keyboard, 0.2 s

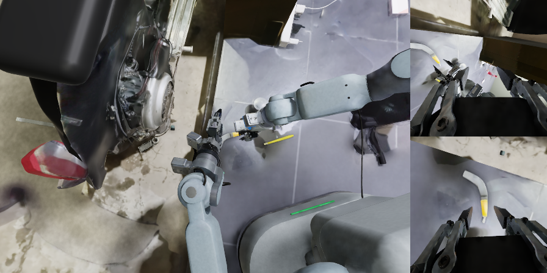R 143 1066 208, -32 94 -7, -21 0 98, 51. L 48 822 210, 25 56 79, -8 -80 59, 64. Camera 1284, 0 98 18, 100 0 0

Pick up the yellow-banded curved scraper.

R> a3 f9 w1 L> x1
